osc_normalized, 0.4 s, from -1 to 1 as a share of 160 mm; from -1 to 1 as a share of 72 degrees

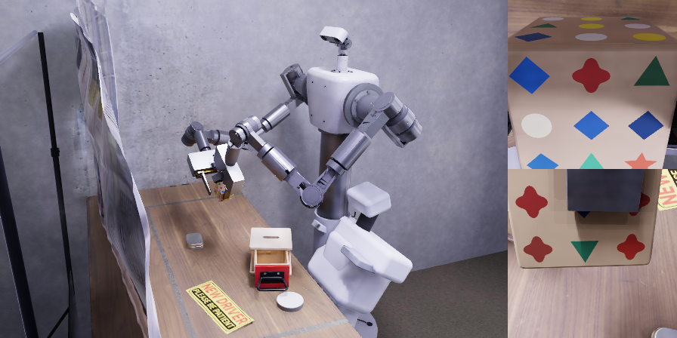R 539 68 234, -8 81 -58, 100 9 -1, 84. L 540 108 246, 0 -57 -82, 12 -82 56, 54. Camera 994 1674 924, -32 -88 -34, -94 35 0

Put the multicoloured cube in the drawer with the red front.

[-0.223, -0.010, -0.035, 0.003, -0.006, -0.099, -0.78, -0.173, 0.604, -0.127, 0.159, 0.098, 0.319, 0.08]
